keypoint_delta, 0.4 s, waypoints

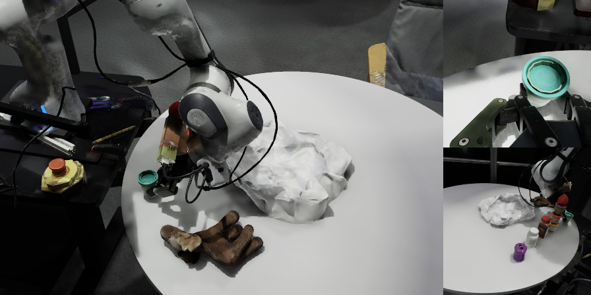R -171 870 801, -71 70 6, 7 -1 100, 41. Camera 906, 0 68 73, 100 0 0

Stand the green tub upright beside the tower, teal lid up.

R512512500499495538494497459
